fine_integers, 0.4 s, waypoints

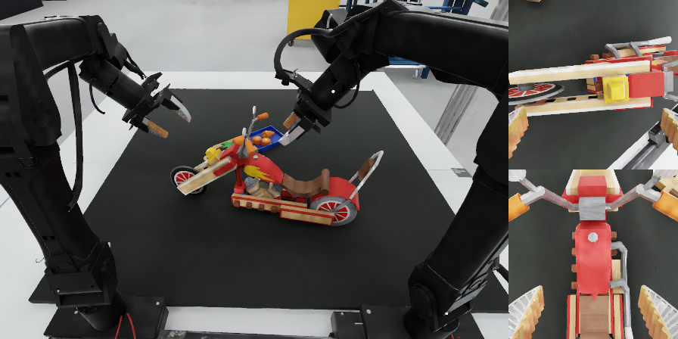R 293 -50 255, 9 58 -81, 98 -18 -2, 62. L 342 215 234, 15 -64 -75, -23 -76 61, 90. Camera -195 -3 566, 75 4 -66, 4 -100 -1
29326,-5003,25450,-20433,-16967,-6350,6202,34206,21481,23392,24313,-2140,2882,9031

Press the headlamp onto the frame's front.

29096,-5995,26520,-20408,-17092,-6385,6162,34009,21809,23796,24430,-2606,3540,9038
